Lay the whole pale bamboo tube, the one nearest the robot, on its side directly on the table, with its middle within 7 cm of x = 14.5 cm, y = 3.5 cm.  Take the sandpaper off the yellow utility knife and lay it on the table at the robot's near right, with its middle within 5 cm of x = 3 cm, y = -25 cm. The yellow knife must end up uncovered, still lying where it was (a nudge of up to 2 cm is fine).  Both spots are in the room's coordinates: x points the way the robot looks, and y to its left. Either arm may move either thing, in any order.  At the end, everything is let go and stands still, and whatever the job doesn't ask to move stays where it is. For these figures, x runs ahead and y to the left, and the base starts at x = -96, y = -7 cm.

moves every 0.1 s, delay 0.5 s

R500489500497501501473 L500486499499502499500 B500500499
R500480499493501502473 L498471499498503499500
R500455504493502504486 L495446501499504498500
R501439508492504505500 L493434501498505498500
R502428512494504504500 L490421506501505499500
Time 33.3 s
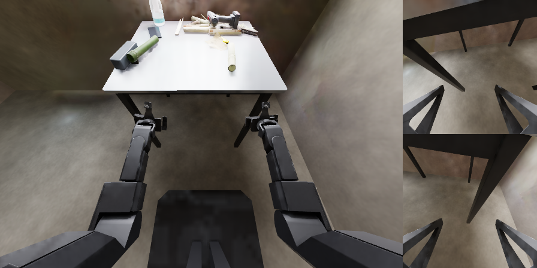C559 R574631351510554584599486498099e579608234 L439630353491552585599516501099e432608235

R500431510493503505500 L493419506502506498500
R500436507491504505500 L492424503501505498500
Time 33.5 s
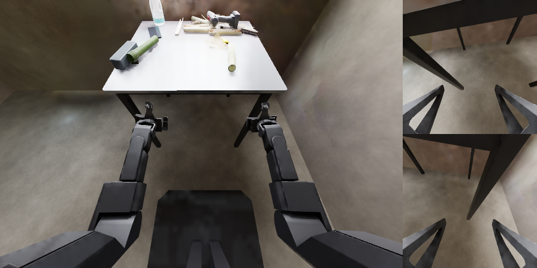C559 R574632349510562578599487498071e579608235 L441628351495556583599514497099e431608235

R502437507491504504500 L492426502500505498500
R500438509492503505500 L493426502500505498500
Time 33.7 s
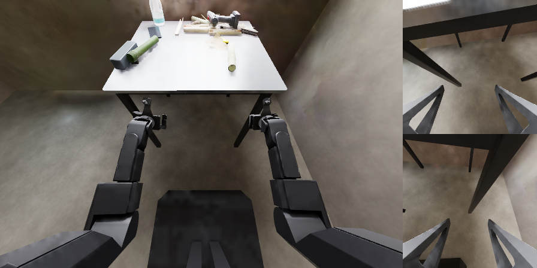C559 R575623348510571570599489496072e579608239 L441620350500562579599510491099e428607237

R506440509490501500500e655339574 L492426502501505498500
R521456500486502491500e615348560 L493439502501504499500e469472530
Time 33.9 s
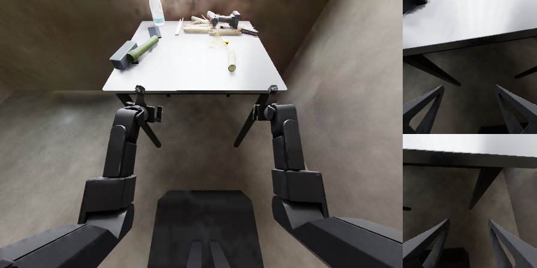C559 R574611349509577563600493494072e579606247 L441606350507563577599507486099e425605241

R522466497486505493500e562378543 L492453502501502500500e466471523
R517481499493502493500e524437518 L495477499500502503500
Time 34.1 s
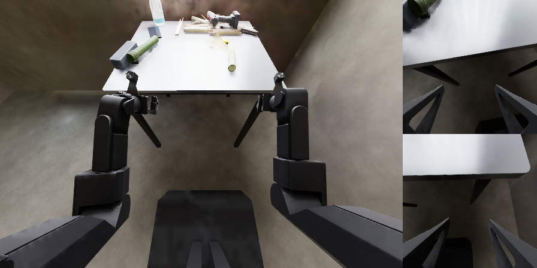C559 R574601349506584554599499490072e585600256 L441594350512566574598503481099e422602248

R505493501499499496500 L499489501
R497507497 L500496500
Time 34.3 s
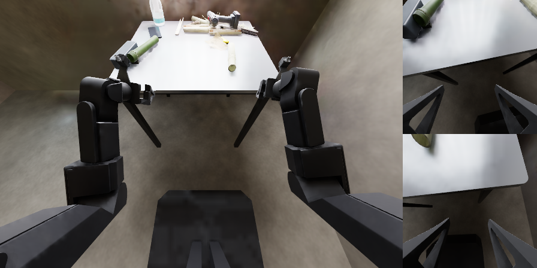C559 R570590353499585553599507491072e604582268 L441581349518568571597500476099e418598255

R497505498 L500496500
R497505499 L500496500
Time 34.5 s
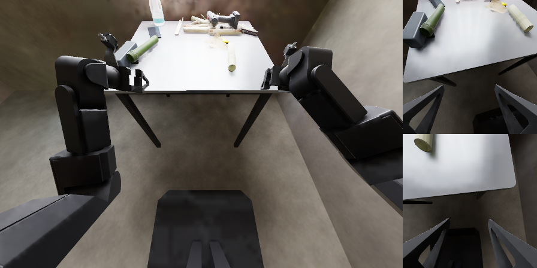C559 R574583352504590543599502486072e619560276 L440572350520568571597498474099e413594259

R497505499 L500496500
R497504498 L500496500
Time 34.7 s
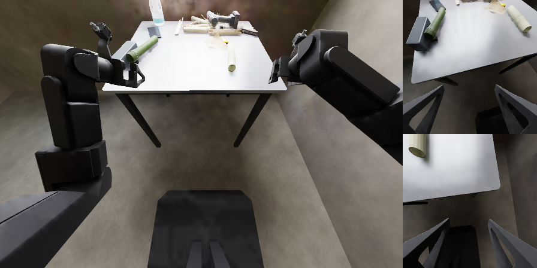C559 R576579353507590543599500486072e622551279 L439570350519568571597500474099e410591261

R499504498 L500497500
R500503499 L500498500
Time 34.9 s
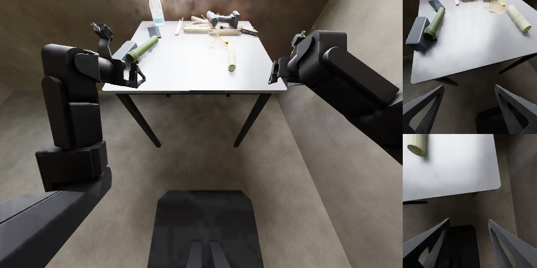C559 R576579353507590543599499486072e622551279 L439570350519568571597500474099e410591261

hold
hold
B504502500
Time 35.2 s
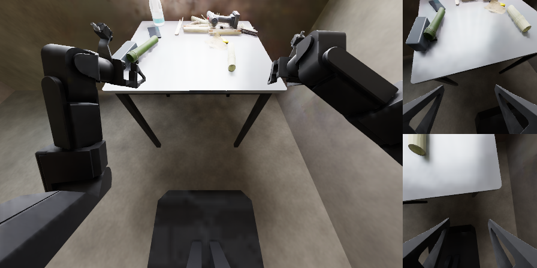C559 R575580353506590543599500486072e622551279 L439569350519567571597500474099e410591261

B509504500
B513506500
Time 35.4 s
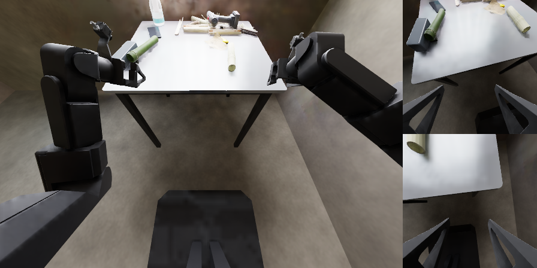C559 R575580352506590542599499487072e622552279 L439569350519567571597500474099e411591261

B517507500
B519508500
B519508500
B519508500
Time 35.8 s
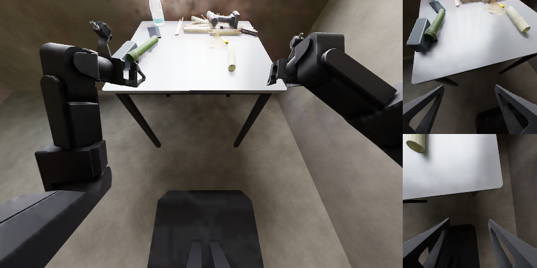C559 R575581353506590542599499487072e621552279 L439569350519567572597500474099e410591261

B519509500
B519509500
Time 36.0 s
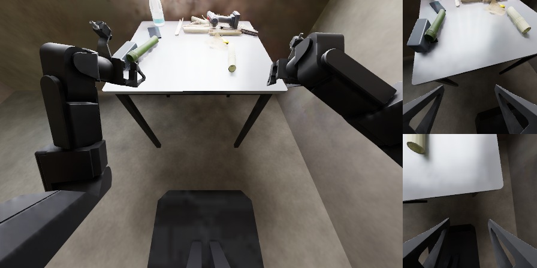C559 R574577356506590542599499488072e622548283 L438565351518567572597500476099e411588262

B519509500
B519509500
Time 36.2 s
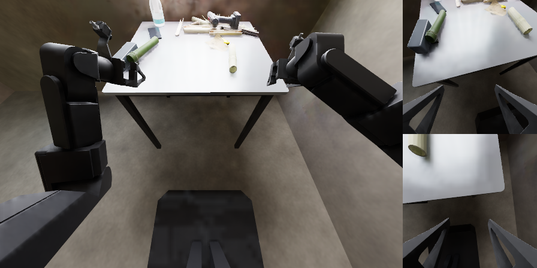C560 R575581355506590542599499487072e621552282 L439569352519567572597500474099e410592263

B519508500
B519508500
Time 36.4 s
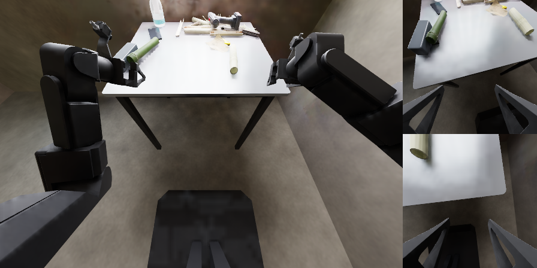C560 R573580352506590542599499488072e620551280 L437568348518567572597500475099e410591259

B519508500
B519509500
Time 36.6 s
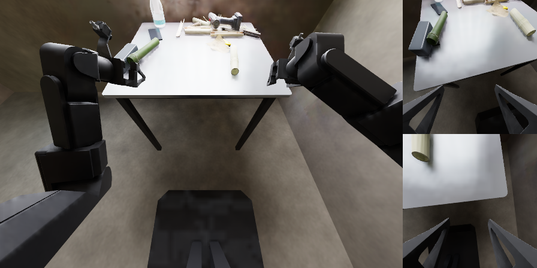C560 R574576349506590542599499488072e621548277 L438565345518567572597500475099e411587256

B519509500
B519509500
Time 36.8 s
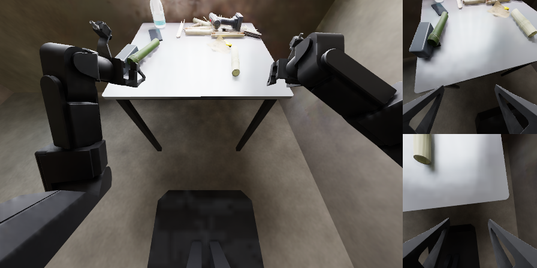C560 R574579353507590542599499486072e619551279 L438568352520567571596500473099e408590263

B519509500
B519509500
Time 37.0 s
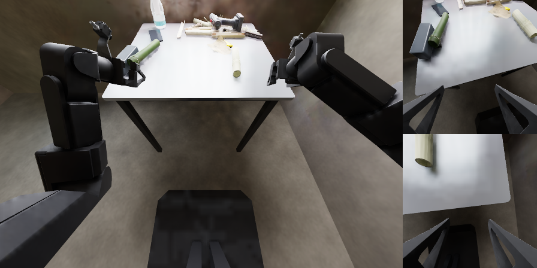C560 R573579354506590542599499488072e620550281 L437567351519567572597500475099e409589261

B519508500
B519508500
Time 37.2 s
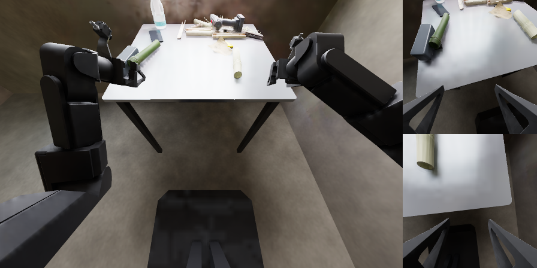C559 R574579352506590542599499487072e621550279 L438567349519567572597500475099e410590260

B519508500
B519509500
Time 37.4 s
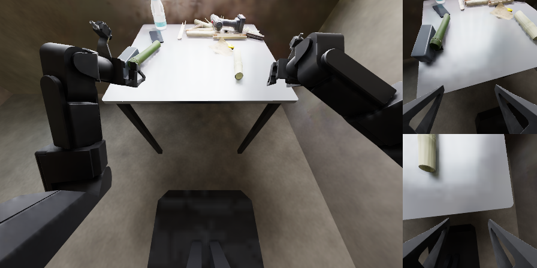C560 R575577353506590542599499487072e621549280 L439566351519567572597500474099e410588262

B519509500
B519509500
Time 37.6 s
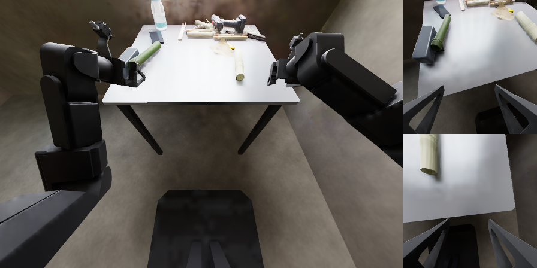C560 R572579354506590542599499488072e619550282 L436567350518567572597500475099e408590260

B519509500
B519508500
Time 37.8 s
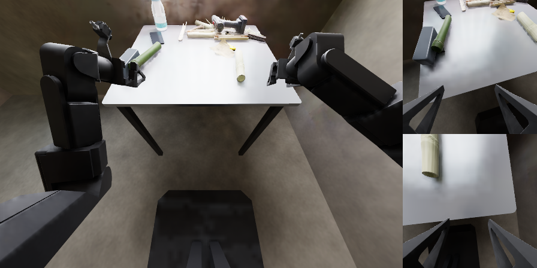C560 R577580356506590542599499488072e624551283 L441568351518567572597500475099e413591262

B519508500
B519508500
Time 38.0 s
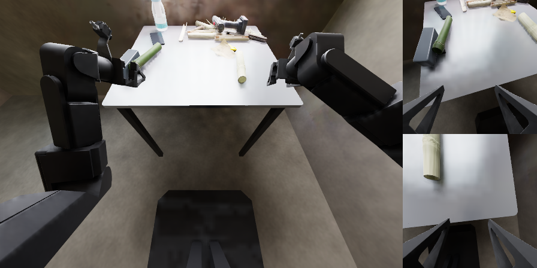C560 R573578355506590542599499488072e620549282 L437566351518567572597500475099e409589261

B519509500
B519509500
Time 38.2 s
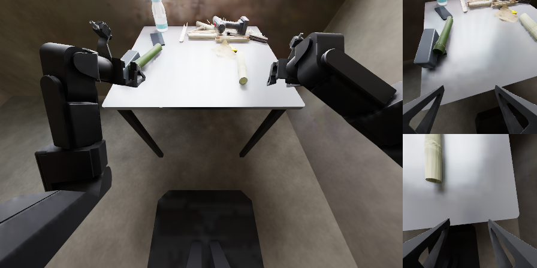C560 R575574351506590542599499487072e622545278 L439562348519567572597500475099e411585259

B519509500
B519509500
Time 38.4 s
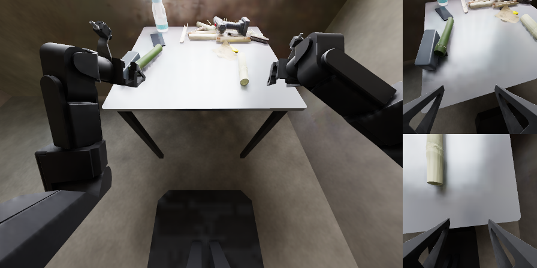C560 R574578354506590542599499487072e621549281 L438566351519567572597500475099e410589262

B519509500
B519509500
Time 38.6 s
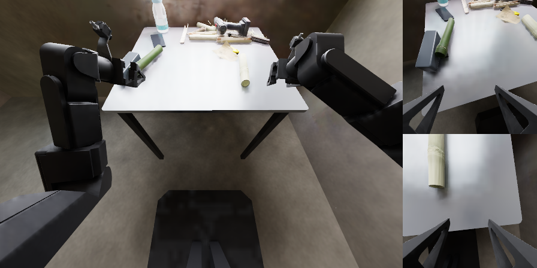C560 R579579353506590542599499487072e626550280 L444567350519567572597500475099e415590260

B519508500
B519508500
